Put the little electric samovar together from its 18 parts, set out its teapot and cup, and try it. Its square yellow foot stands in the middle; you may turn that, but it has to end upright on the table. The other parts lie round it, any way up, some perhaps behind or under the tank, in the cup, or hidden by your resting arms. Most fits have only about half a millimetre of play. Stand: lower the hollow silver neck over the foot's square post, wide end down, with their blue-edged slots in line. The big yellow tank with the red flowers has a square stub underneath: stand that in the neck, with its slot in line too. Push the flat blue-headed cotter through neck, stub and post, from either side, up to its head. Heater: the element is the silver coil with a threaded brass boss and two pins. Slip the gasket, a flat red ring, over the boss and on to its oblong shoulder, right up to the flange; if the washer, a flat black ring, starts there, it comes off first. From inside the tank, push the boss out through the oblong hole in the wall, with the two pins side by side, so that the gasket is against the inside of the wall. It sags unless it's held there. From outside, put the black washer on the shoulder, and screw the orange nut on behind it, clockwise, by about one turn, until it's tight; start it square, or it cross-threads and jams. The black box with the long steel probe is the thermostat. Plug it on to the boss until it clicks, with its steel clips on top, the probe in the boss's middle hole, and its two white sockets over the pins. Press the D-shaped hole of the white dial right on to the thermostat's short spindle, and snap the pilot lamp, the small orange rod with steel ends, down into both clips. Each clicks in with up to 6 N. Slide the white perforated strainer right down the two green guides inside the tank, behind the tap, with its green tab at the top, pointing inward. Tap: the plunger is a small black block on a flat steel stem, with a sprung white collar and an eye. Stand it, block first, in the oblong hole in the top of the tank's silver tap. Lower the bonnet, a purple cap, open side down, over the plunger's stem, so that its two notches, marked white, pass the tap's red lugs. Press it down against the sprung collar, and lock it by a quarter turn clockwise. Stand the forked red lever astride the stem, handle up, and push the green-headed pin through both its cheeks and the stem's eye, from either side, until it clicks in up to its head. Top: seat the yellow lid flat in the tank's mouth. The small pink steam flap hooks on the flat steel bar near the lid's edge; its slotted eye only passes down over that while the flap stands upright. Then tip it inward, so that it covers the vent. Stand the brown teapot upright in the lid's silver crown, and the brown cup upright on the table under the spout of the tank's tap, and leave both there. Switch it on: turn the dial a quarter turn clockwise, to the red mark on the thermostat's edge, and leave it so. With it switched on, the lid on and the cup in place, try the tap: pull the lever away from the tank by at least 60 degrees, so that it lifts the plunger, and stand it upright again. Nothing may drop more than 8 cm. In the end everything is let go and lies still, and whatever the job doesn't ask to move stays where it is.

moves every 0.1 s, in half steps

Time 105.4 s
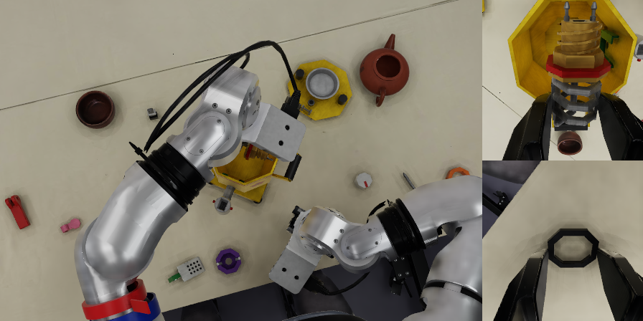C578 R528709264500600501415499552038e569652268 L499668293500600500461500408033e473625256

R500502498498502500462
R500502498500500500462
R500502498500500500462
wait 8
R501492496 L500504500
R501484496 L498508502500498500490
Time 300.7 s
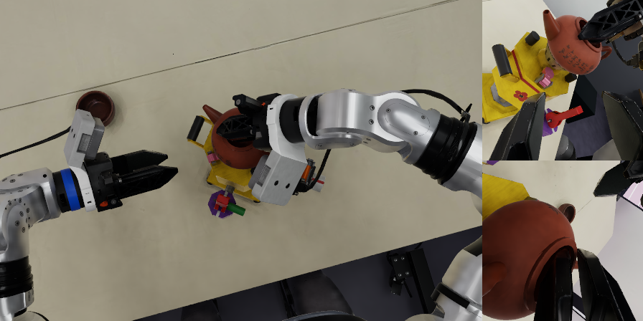C578 R495655292427568508432426503006e569625268 L480656283591527531540425447044e441643229

R502490500508500512494
R500486500509498516494
R500484500510498519494
R498484500507498514494
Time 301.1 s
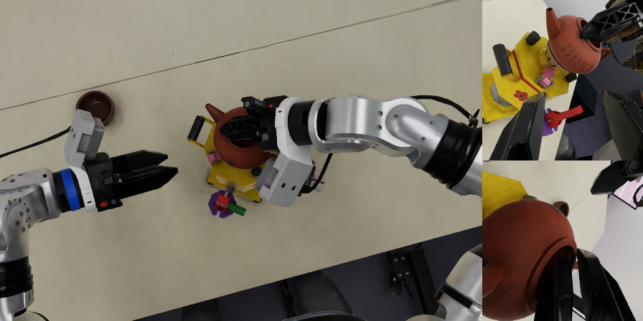C578 R496655292423563510437422501006e572626267 L480656283591527531540425447044e441643229

R498486500506500508494
R498488500
R498488500
R498488500
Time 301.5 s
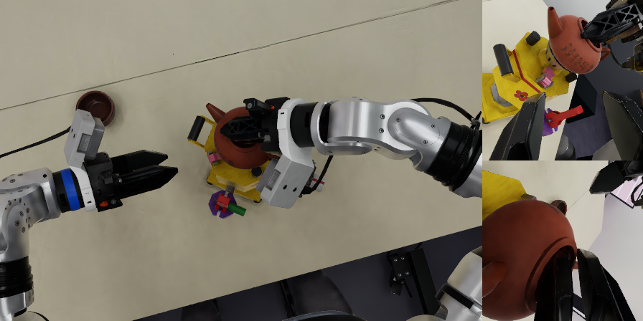C578 R496655292422561511439421500006e573626267 L480656283591527531540425447044e441643229

R496488499
R496490499
R498490502
R498492502
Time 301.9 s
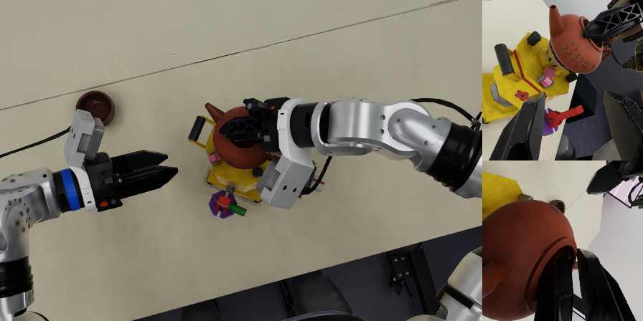C578 R496654292421560512439421500006e573626267 L480656283591527531540425447044e441643229

R500494500
R500496500
hold
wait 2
R500502500500500502494
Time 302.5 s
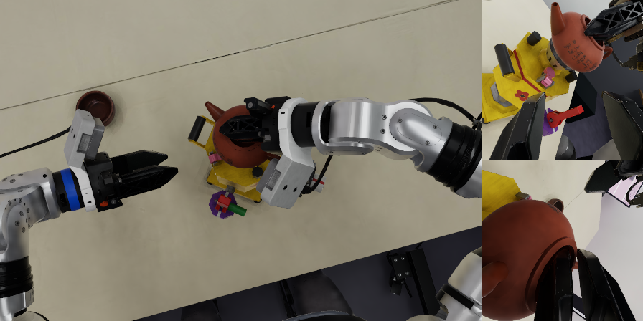C578 R496653292421560512440420499006e573626267 L480656283591527531540425447044e441643229

R500502500501500506494
R502506500
R502508500
R502508500
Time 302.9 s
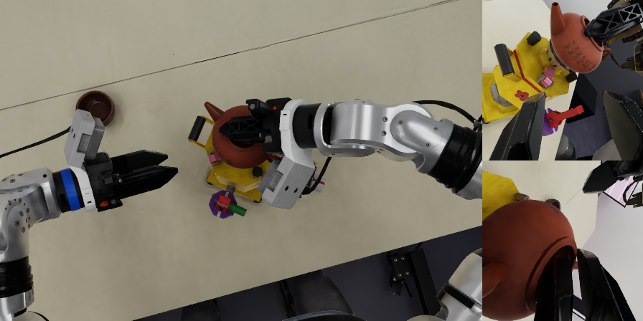C578 R496653292419557512442418499006e574626266 L480656283591527531540425447044e441643229

R502510500
R502510500
R502508500
R502506500
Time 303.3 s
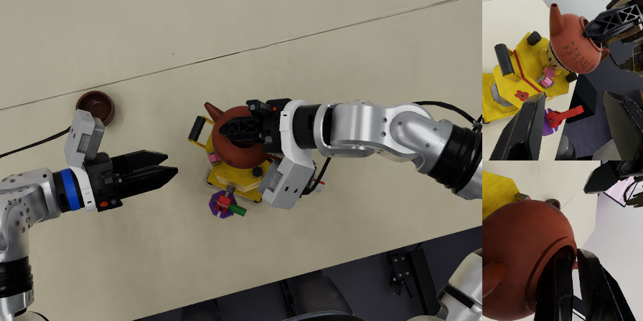C578 R496654292419557512443418499006e574627266 L480656283591527531540425447044e441643229

R502506500
R502504500
R502504500
R502504500
R502504500
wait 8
R504502501
R504502501
hold
R502502500500500500514
R502500502500500500506
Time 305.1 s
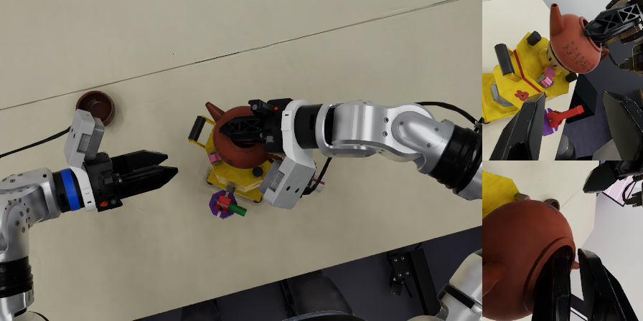C578 R496653292418556512444417498010e574627266 L480656283591527531540425447044e441643229

R504500501
R508504500
R511494498
R513488497
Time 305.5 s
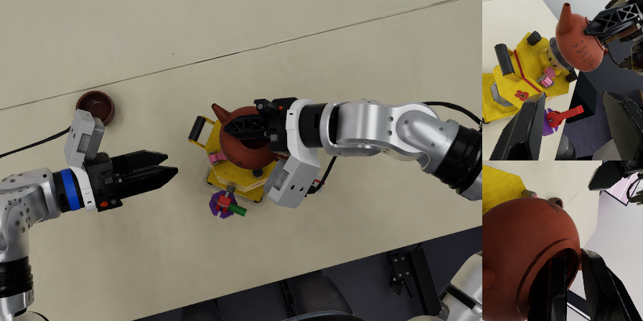C578 R498654293419558513442419499012e575627266 L480656283591527531540425447044e441643229

R516480493
R516474491
R517464489
R517456488503496505500
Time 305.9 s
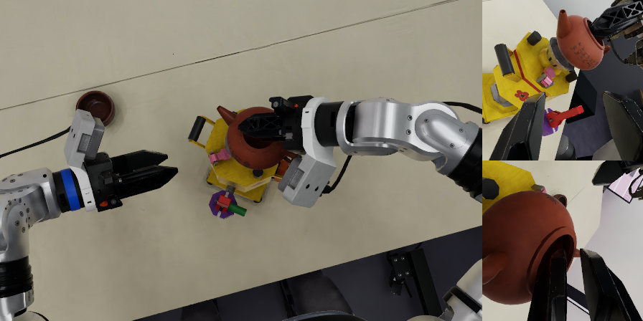C578 R503652293420559514440420500012e578626263 L480656283591527531540425447044e441643229

R519450488503496505500
R520446486501496504500
R515452487501496506500
R510458492501498506500
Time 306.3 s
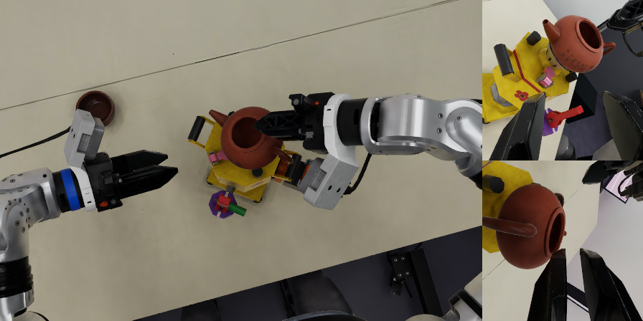C578 R507647291420559513440420499012e580624260 L480656283591527531540425447044e441643229

R502470492501498506500
R497476495
R495482497
R493484496
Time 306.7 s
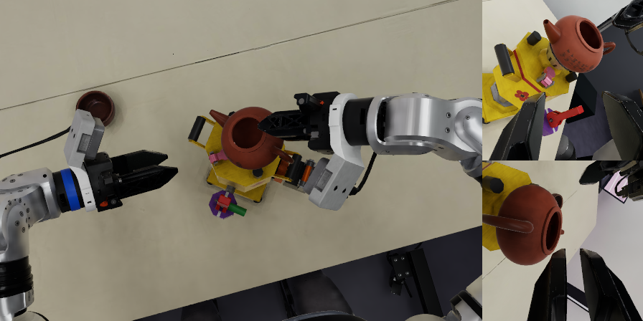C578 R508645291420559513441420500012e581623260 L480656283591527531540425447044e441643229

R495484497
R495484497
R495488497
R496492499
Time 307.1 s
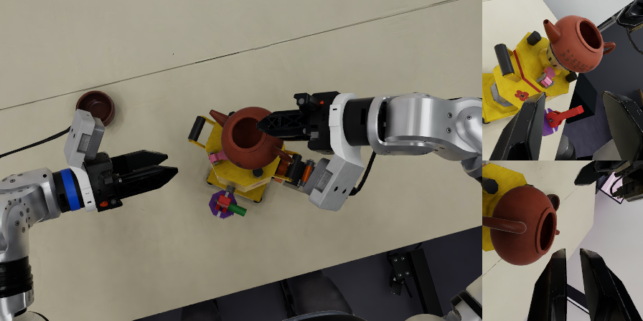C578 R508643291419558512442419499012e581623260 L480656283591527531540425447044e441643229

R498494500
hold
hold
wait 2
R493508503498500491500
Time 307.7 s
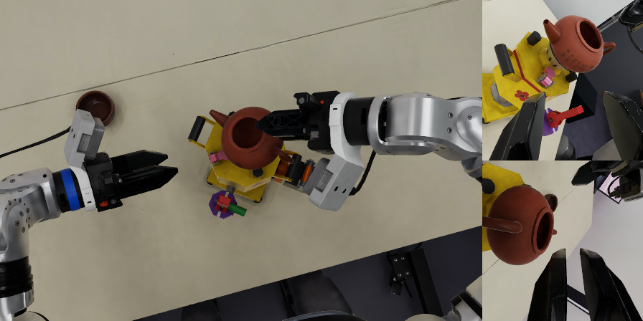C578 R507643291419557512442418498012e580623260 L480656283591527531540425447044e441643229

R489516504494500482500
R484528507489500469500
R484536509486502462500
R481538510487504460500
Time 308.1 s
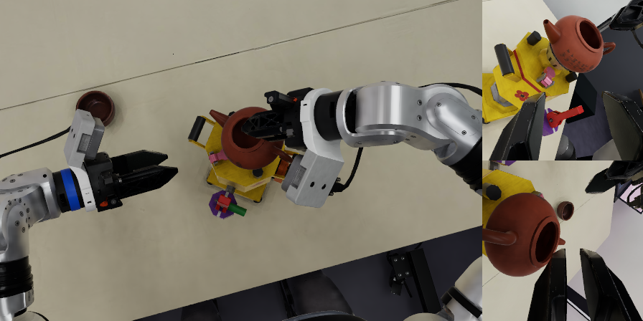C578 R503647291430571507429430501012e574622264 L480656283591527531540425447044e441643229

R485538513488506462500
R487536511491504475500
R490532510495504487500
R496520507499504496500
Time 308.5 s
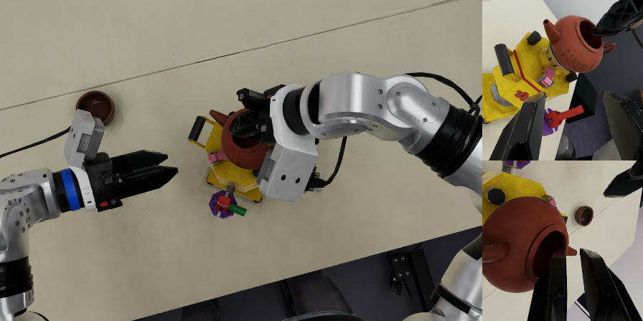C578 R500652292439580504421439505012e567621268 L480656283591527531540425447044e441643229

R495520505
R495522505
R493524503
R493522503
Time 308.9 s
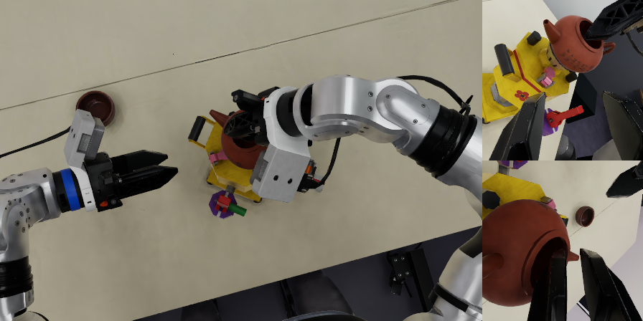C578 R498654292439579505421439506012e566622269 L480656283591527531540425447044e441643229

R493520503
R495518503
R497516503
R497516503
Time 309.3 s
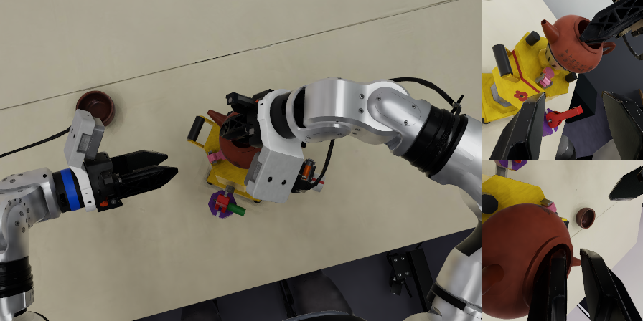C578 R497656292439579504421439506012e565622269 L480656283591527531540425447044e441643229

R499514504
R502510502
R502508502501500496488
R502508502501498496488
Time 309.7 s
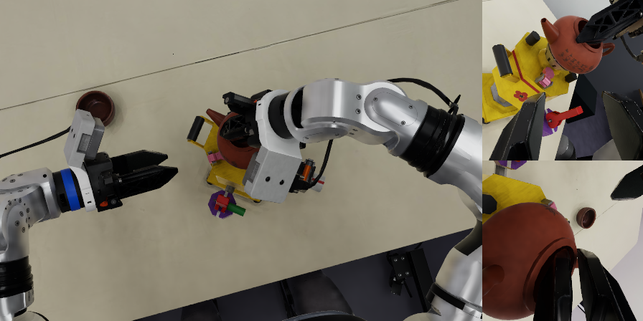C578 R496656292439579505421439506007e565623269 L480656283591527531540425447044e441643229

R503506503501498496493
R503506503501500496493
R504506501501500496493
R504506501
R502506500
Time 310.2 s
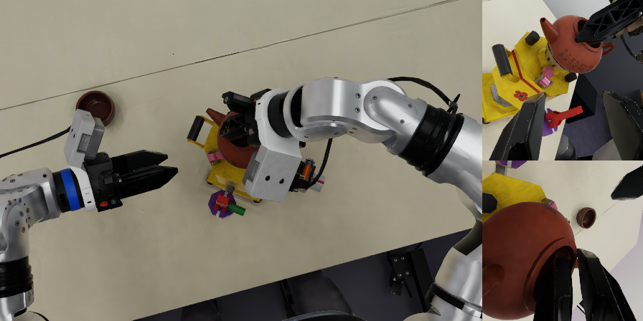C578 R496656292440580504421439506007e565623270 L480656283591527531540425447044e441643229

R502506500
R502504500
R502504500
R502504500
R502504500
R502504500
R502500500
R502496500
R502494500501500504493
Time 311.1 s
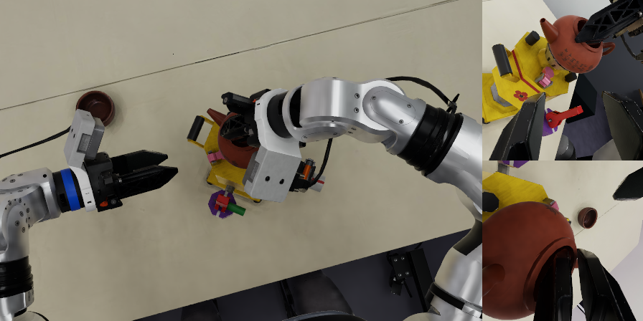C578 R496657292441580505420440505007e565623270 L480656283591527531540425447044e441643229

R500490500504502511493
R498488500506500518493
R496488499508500520494
R494486499509500523494
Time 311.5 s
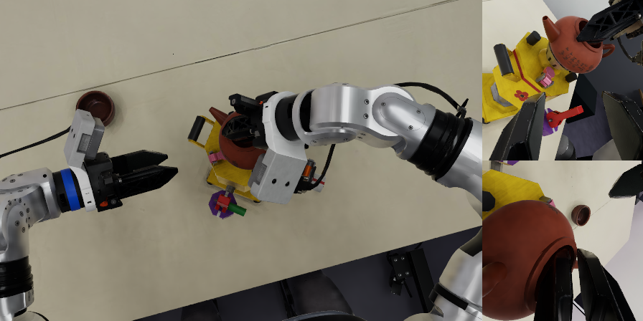C578 R497656292434575507425434504006e568623269 L480656283591527531540425447044e441643229

R494484499509500523494
R492482498511498523494
R492482498511498523494
R492484498507498516494
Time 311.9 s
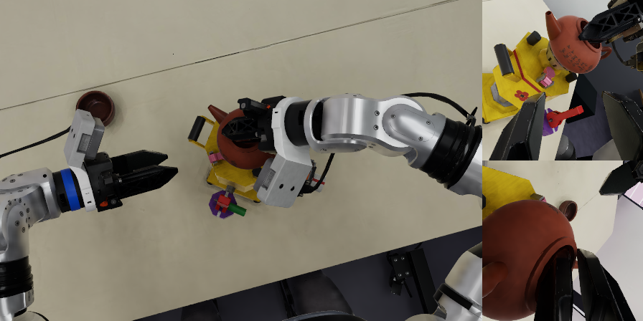C578 R497655292427567511432426500006e571625267 L480656283591527531540425447044e441643229

R494484499504500511494
R494486499503500507494
R494486499503500507494
R494486499
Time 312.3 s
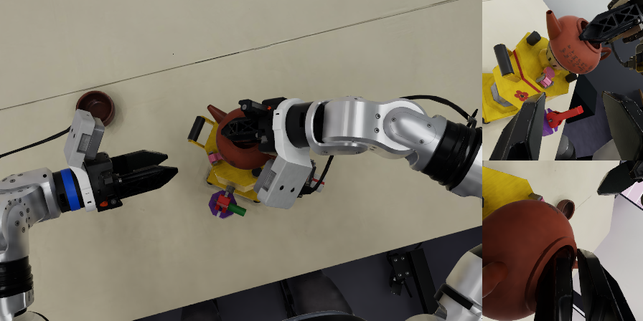C578 R496655292426566512433425500006e572625267 L480656283591527531540425447044e441643229

R496486499
R496488499
R498492500
R498496500
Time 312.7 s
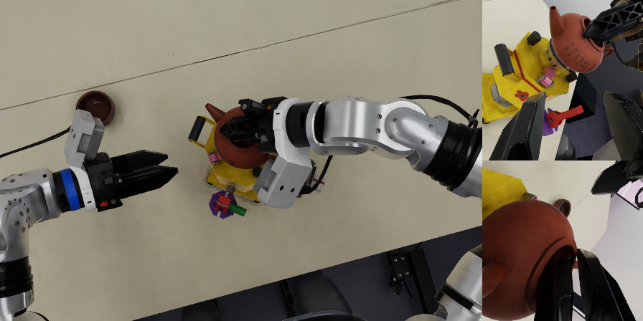C578 R496654292425565512435424499006e572625267 L480656283591527531540425447044e441643229

hold
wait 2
R500498500501500504494
R500498500500500510494
R502500500501500515494
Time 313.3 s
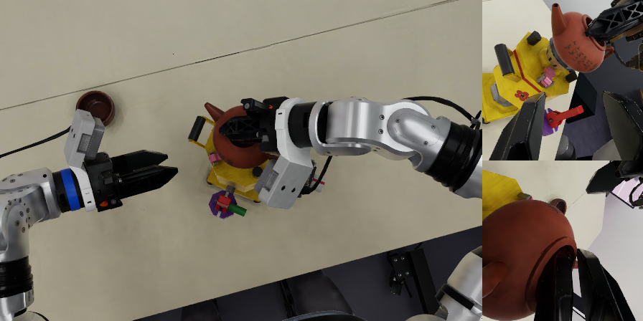C578 R496653292422561512438421499006e573625267 L480656283591527531540425447044e441643229

R502500500501500515494
R500502500502498511494
hold
R498506498
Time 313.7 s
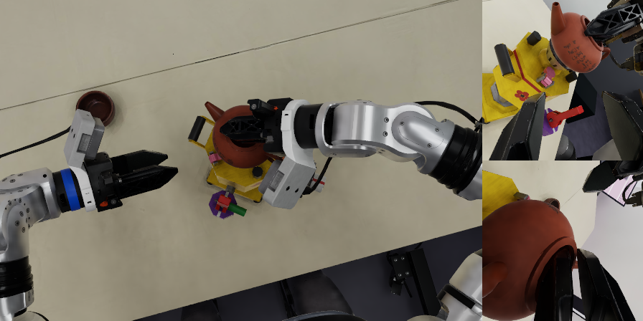C578 R496653292419557513443418499006e574626266 L480656283591527531540425447044e441643229

R500506500
R500508500
R500508500
R500508498
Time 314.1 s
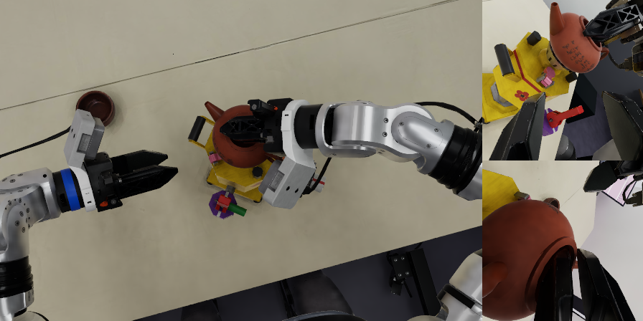C578 R496654293418556513443418498006e574627266 L480656283591527531540425447044e441643229

R500506498
R500506498
R500506500
R500506500
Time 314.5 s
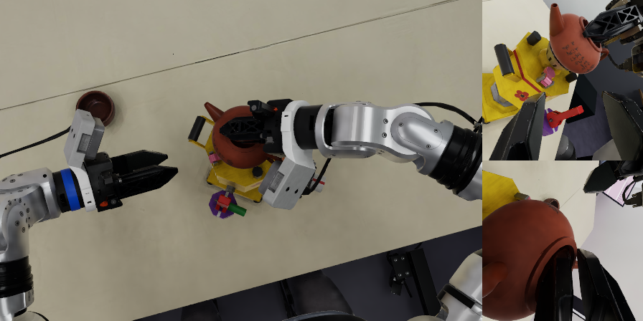C578 R496654292418556513443418498006e574627266 L480656283591527531540425447044e441643229

R500506500
R502506500
R502504500
hold
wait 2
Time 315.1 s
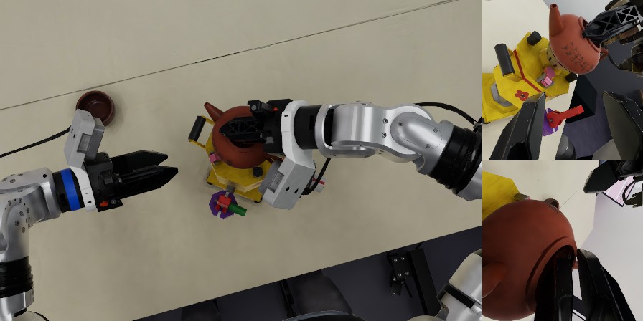C578 R496654292418556512444417498006e574627266 L480656283591527531540425447044e441643229

hold
hold
R500502500498500498514
R500502500498500498506
hold
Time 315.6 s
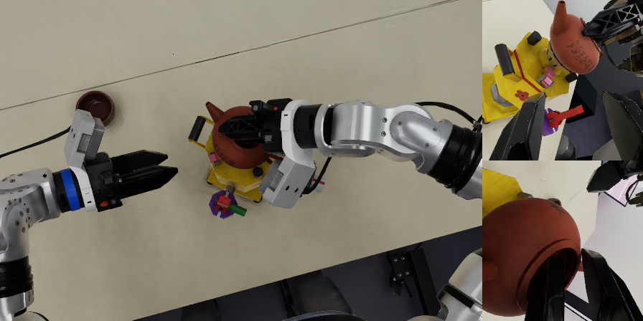C578 R496655293419557512442418498013e574627266 L480656283591527531540425447044e441643229

hold
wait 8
R498496500
R498494500
R498492500
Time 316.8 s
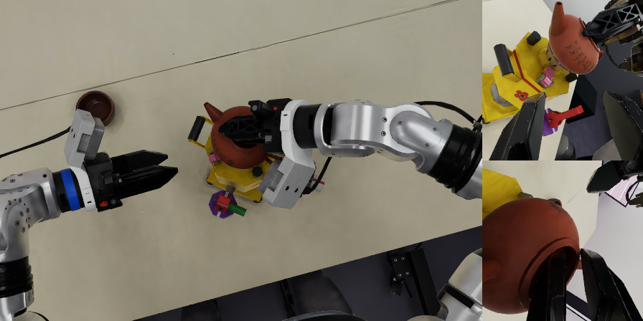C578 R496654293419557512442419498012e574627266 L480656283591527531540425447044e441643229

R498494500
R498496500
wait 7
R500500500499502494500
R502500500499502485500
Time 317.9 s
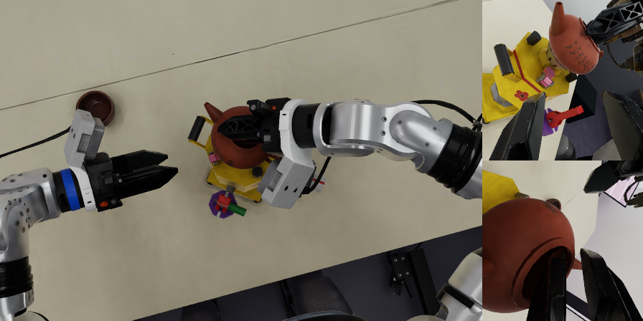C578 R496654292420559512441420498012e573626267 L480656283591527531540425447044e441643229

R504502501499502479500
R504504501497502477500
R506506501495504476500
R505506503495504476500
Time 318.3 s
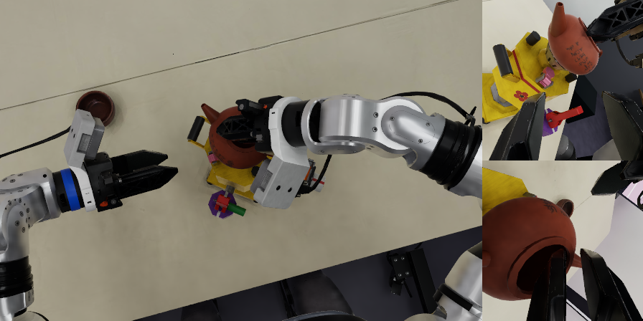C578 R496653292427568512432427499012e571624267 L480656283591527531540425447044e441643229

R505508503496504481500
R505510503497504485500
R505510503498504489500
R505512503499502494500
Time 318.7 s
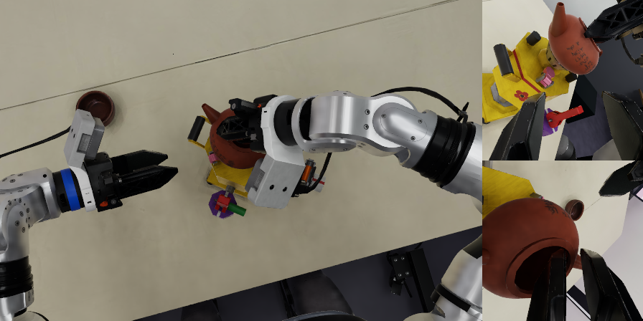C578 R496654292434574512425434501012e568622268 L480656283591527531540425447044e441643229

R505512503
R505512503
R505512503
R505510503
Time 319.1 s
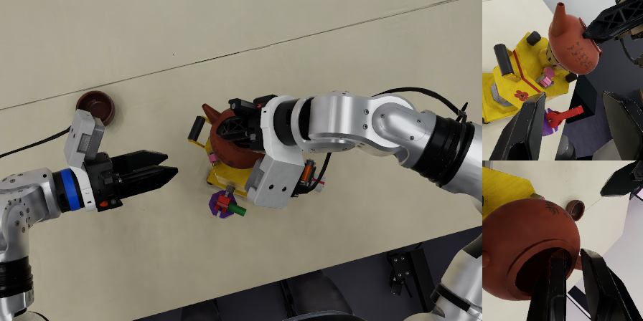C578 R496654292434574512425433501012e568622268 L480656283591527531540425447044e441643229

R505510503
R505510503
R505508503
R503508503
R503506503
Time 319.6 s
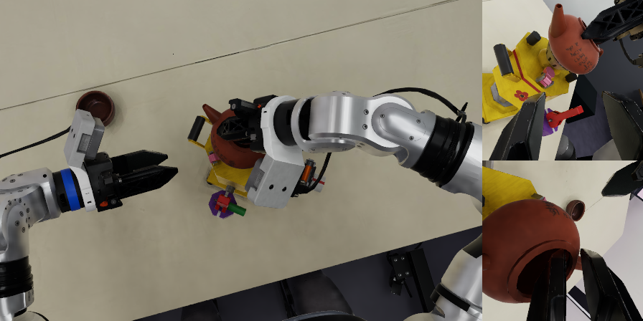C578 R496655292434574512425433501012e568623268 L480656283591527531540425447044e441643229

R504506501
R504506501
R504504501
R504504501
R504504501
R502504500
R502504500
R502502500501500506500
R502500500501500515500
R502500500502498519500
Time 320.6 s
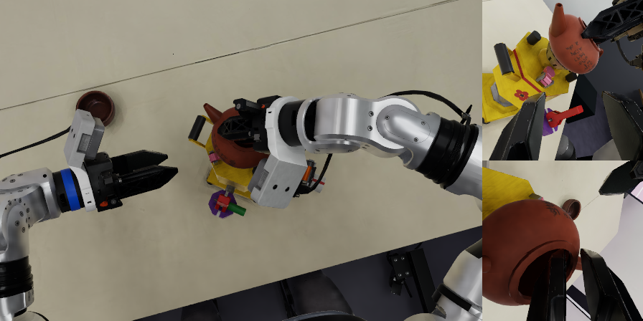C578 R496655292430570512429429501012e570624268 L480656283591527531540425447044e441643229

R500498500501498521500
R500496500501498521500
R500494500503498521500
R498494500503498513500
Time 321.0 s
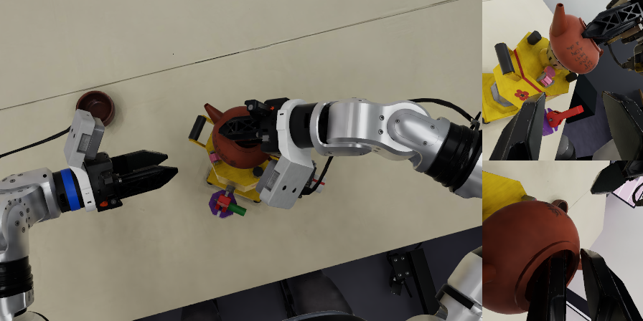C578 R496655292422561512439421500012e573626267 L480656283591527531540425447044e441643229

R498494500503498507500
R498494500502500502487
R500494500502500502487
R500496500500500500492
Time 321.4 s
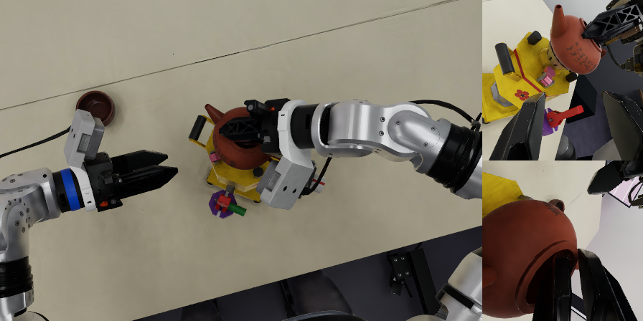C578 R496654292421560512440420499008e573626267 L480656283591527531540425447044e441643229

R502496500500500500493
R502496500500500500493
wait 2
R502496502
R502496502
R502496502
hold
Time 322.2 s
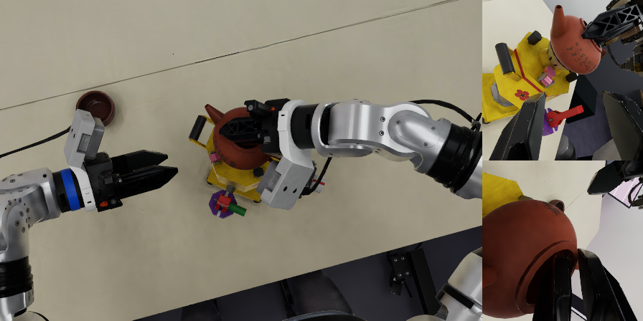C578 R496654292421560512440420499007e573626267 L480656283591527531540425447044e441643229

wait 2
R500498500501500496506
R500500500501500494500
R500500502502500492500
R500502502502500490500
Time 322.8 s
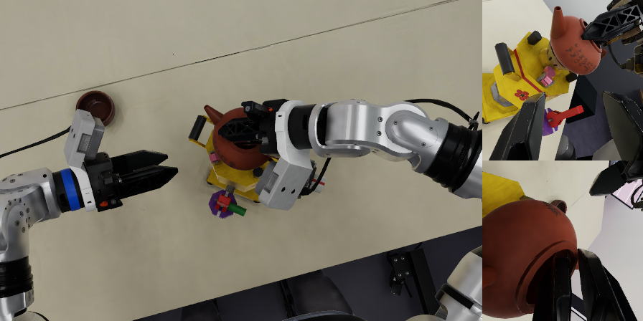C578 R496655292422561512438422499008e573626267 L480656283591527531540425447044e441643229

R500502502502502490500
R500502502502502490500
R500504502500502490500
R500504502500502490500
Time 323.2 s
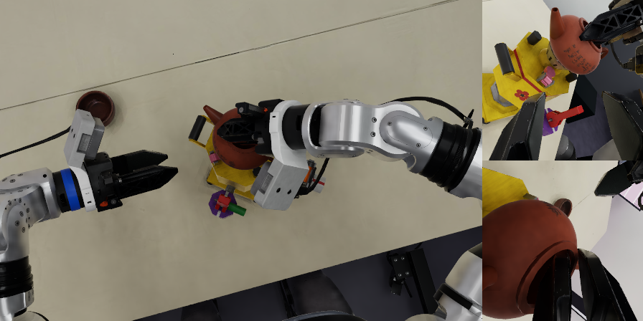C578 R496656292427567514432426497007e571625267 L480656283591527531540425447044e441643229

R502504502499502494500
R498496502
R496494499
R496494499
R496494499
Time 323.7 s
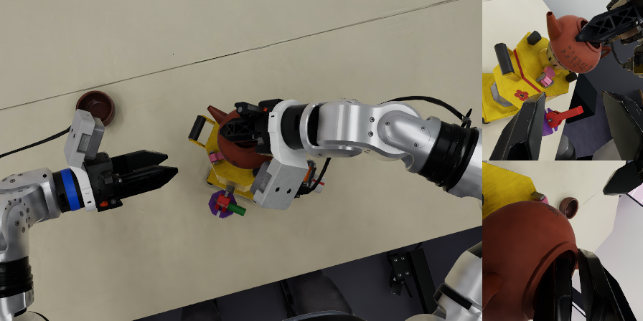C578 R496656293428568514431428498007e571625268 L480656283591527531540425447044e441643229

R496494499
R496494499
R496494499
R496496499
R498496500
R498496500
R498496500
R498496500
R498496500
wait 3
R498498500501498504500
R498498500501498506500
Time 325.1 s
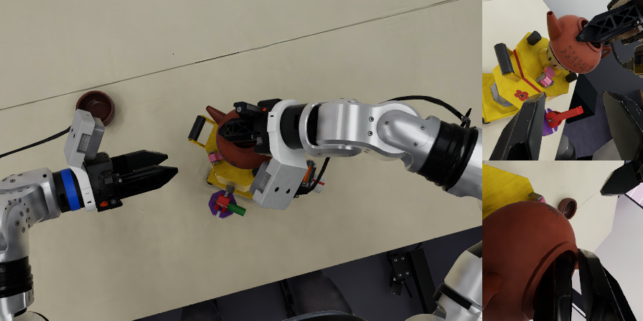C578 R496656292428568514431427498007e571625268 L480656283591527531540425447044e441643229

R500498502501500506500
R501500504503502507500
R500500502503500507500
R498500500503500507500
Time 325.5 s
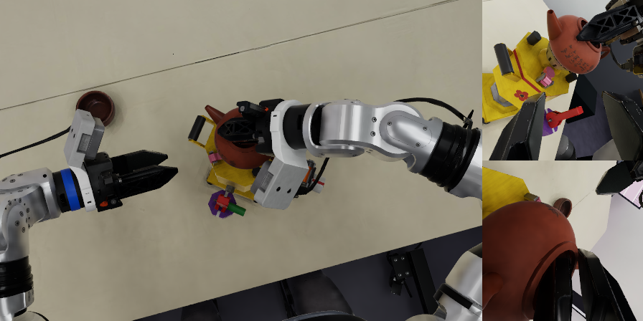C578 R495656292424564513435424499007e571625267 L480656283591527531540425447044e441643229

R498500500503500507500
R500500500502500509500
R500500502503500505500
hold
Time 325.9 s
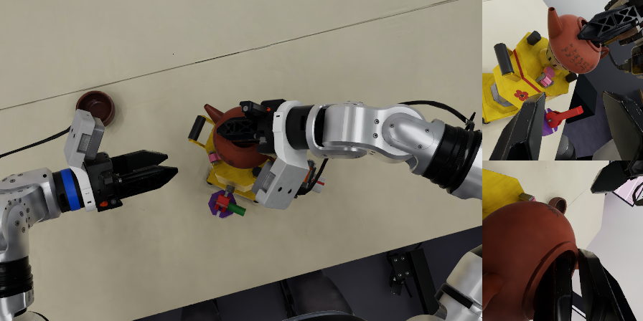C578 R495655293422561514438421499007e572626267 L480656283591527531540425447044e441643229

hold
hold
R500504500
R500506500
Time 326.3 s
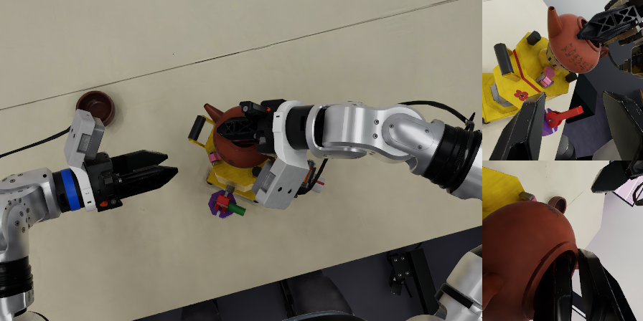C578 R495655293422561514438421498007e572626267 L480656283591527531540425447044e441643229

R502504500
R502504498
R502504498
R502504498
R502504500
R502504500
R502504500
R502504500
R502504500
R502504500
R502504500
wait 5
R500502500500500500514
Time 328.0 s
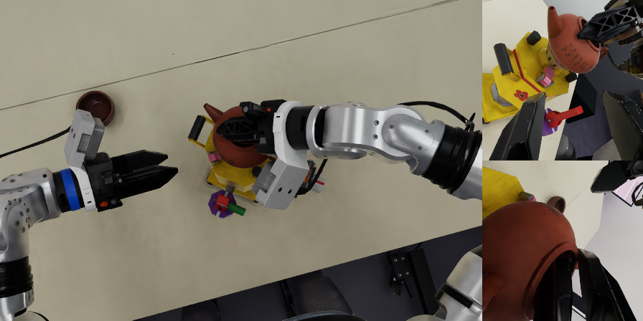C578 R495655293421560515439421497009e572626267 L480656283591527531540425447044e441643229

R498498500
R500502500501500496496
R502508500498500491491
R500504500498502489500
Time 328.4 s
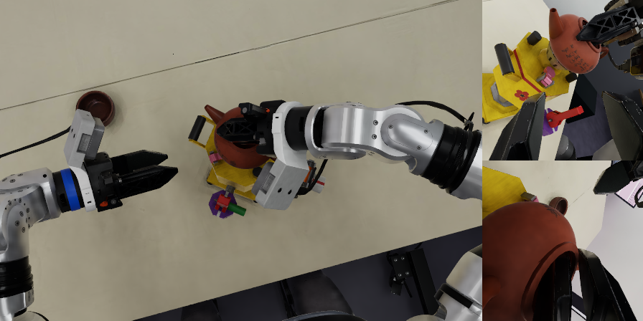C578 R495656293423562514437423497007e572626267 L480656283591527531540425447044e441643229

R498496502500502490500
R498496500498502489500
R498494500498502489500
R498492500496502489500
